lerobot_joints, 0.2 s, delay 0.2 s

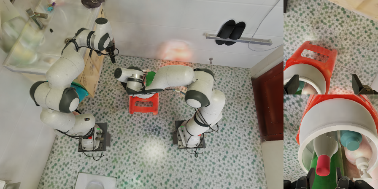R joints 31 15 30 -112 -34 106 -45, 363 -20 635, 25 -42 -88, 86 51 0, 41. L joints 12 -1 -36 -110 -1 109 -127, 508 197 771, 0 0 -100, 97 23 0, 89. Camera -183 -12 1727, 37 -1 -93, -3 -100 0
{"right_j1.pos": 31.2, "right_j2.pos": 15.5, "right_j3.pos": 29.9, "right_j4.pos": -112.3, "right_j5.pos": -33.9, "right_j6.pos": 105.9, "right_j7.pos": -44.9, "right_grip.pos": 46, "left_j1.pos": 12.3, "left_j2.pos": -1.2, "left_j3.pos": -35.6, "left_j4.pos": -109.7, "left_j5.pos": -1.0, "left_j6.pos": 108.7, "left_j7.pos": -126.9, "left_grip.pos": 99}

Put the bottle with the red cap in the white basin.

{"right_j1.pos": 31.5, "right_j2.pos": 10.0, "right_j3.pos": 30.8, "right_j4.pos": -105.5, "right_j5.pos": -29.3, "right_j6.pos": 95.8, "right_j7.pos": -51.1, "right_grip.pos": 66, "left_j1.pos": 12.3, "left_j2.pos": -1.2, "left_j3.pos": -35.6, "left_j4.pos": -109.7, "left_j5.pos": -1.0, "left_j6.pos": 108.7, "left_j7.pos": -126.9, "left_grip.pos": 100}
